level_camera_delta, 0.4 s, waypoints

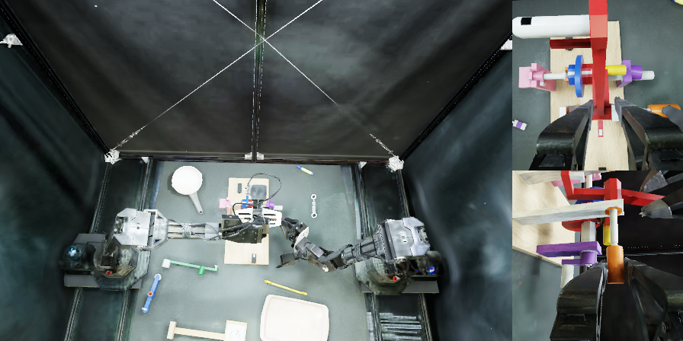R 110 1116 351, -70 12 70, -1 -99 16, 15. L 28 1078 366, 3 80 60, 100 -2 -3, 21. Camera 1249, 2 90 43, 100 -2 0

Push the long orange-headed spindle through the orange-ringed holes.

R500500500500500500485 L493477469498507505502
